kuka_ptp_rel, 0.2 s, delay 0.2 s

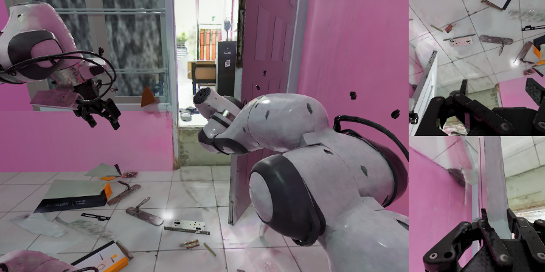R joints 49 15 -18 -87 -44 130 67, 698 29 496, 75 -21 -62, 26 97 -1, 33. L joints -2 -54 9 -123 5 96 4, 321 384 610, 44 0 -90, -1 100 0, 88. Camera -187 -122 798, 90 31 -32, 32 -95 0

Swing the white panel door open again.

R: PTP_REL {A1 -2.20, A2 -5.55, A3 -1.14, A4 -7.07, A5 -0.31, A6 5.29, A7 -3.92}
R: GRIP(0.1)
L: GRIP(87.7)
